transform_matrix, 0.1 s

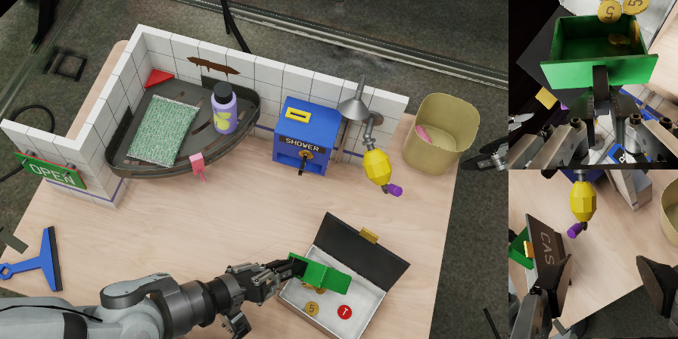R 537 -123 264, -3 56 -83, 81 -47 -35, 59. L 332 91 124, 67 -63 -39, 25 68 -69, 12. Camera 83 78 994, 41 14 -90, 32 -95 0
right matrix: 0.580 0.814 -0.031 0.537 0.684 -0.467 0.561 -0.123 0.442 -0.346 -0.828 0.264; gripper: 0.059
left matrix: -0.699 0.248 0.671 0.332 -0.366 0.683 -0.633 0.091 -0.615 -0.687 -0.386 0.124; gripper: 0.012

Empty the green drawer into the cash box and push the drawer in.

right matrix: 0.580 0.814 -0.031 0.537 0.684 -0.466 0.561 -0.123 0.443 -0.347 -0.827 0.264; gripper: 0.060
left matrix: -0.604 0.344 0.719 0.310 -0.371 0.678 -0.635 0.091 -0.706 -0.650 -0.282 0.115; gripper: 0.000
